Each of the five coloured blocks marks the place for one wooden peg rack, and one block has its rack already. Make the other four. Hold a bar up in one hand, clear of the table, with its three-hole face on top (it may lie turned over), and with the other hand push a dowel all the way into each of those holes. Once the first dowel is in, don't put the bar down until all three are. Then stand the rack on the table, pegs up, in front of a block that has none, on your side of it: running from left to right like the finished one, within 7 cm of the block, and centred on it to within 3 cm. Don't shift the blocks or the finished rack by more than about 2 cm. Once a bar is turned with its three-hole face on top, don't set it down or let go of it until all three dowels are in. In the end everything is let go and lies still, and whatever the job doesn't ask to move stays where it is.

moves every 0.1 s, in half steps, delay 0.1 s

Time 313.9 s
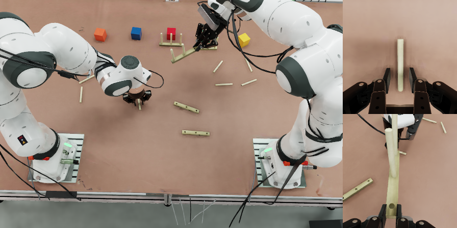C566 R530733434446578470452500588017e597634347 L463790392500600499598500518034e402634352

hold
hold
hold
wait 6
L498496500500500500465
L498496500500500500465
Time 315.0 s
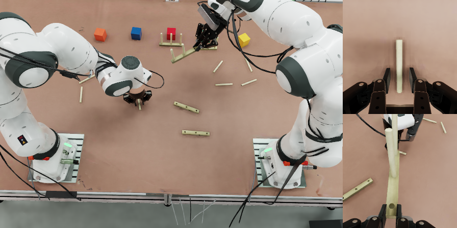C566 R530733434446578470452500588017e597634347 L463791392500600499598500518034e403634353

L498496500500500500466
L496498500500500500481
L496500498500500500492
L496500498500500500492
L496500498500500500492
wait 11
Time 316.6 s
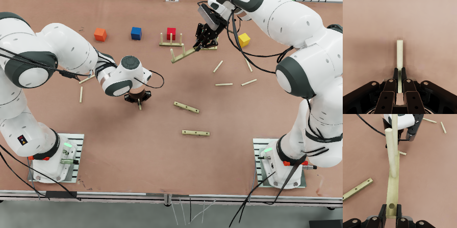C566 R530733434446578470452500588017e597634347 L464790392500600500598500518008e402634352

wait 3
L498470502
L500440504496500500492
L502412508496500498492
L508396522488498492492
L516392534480498484492
